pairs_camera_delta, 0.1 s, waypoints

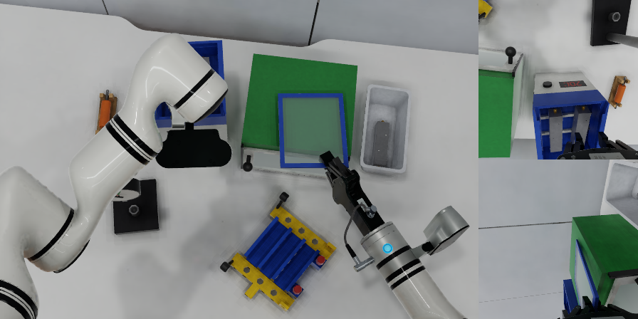R 137 1 937, -49 -80 36, 0 41 91, 4. L -99 -111 933, -14 -10 98, -99 4 -14, 26. Camera 1025, 0 -32 -95

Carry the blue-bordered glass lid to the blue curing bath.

R: position x=+0 y=+1 z=+0 rotation rx=+0.0 ry=+0.2 rz=+0.1 grip=-4 | L: position x=-1 y=+0 z=+0 rotation rx=-0.1 ry=-0.5 rz=+0.4 grip=+1
